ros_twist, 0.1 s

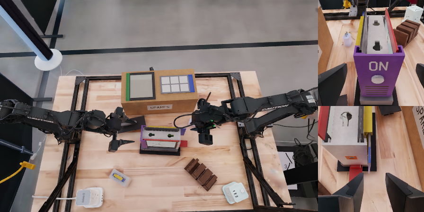R -11 -147 188, 4 57 -82, 100 -8 0, 24. L -33 122 199, -7 -90 -43, -100 8 0, 79. Camera -291 9 1034, 41 -1 -91, -3 -100 -1

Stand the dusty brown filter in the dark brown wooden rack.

right_twist: {linear: {x: -0.011, y: 0.007, z: -0.001}, angular: {x: 0.00, y: 0.00, z: 0.00}}
right_gripper: {position: 0.024}
left_twist: {linear: {x: 0.000, y: 0.000, z: 0.000}, angular: {x: 0.00, y: 0.00, z: 0.00}}
left_gripper: {position: 0.079}
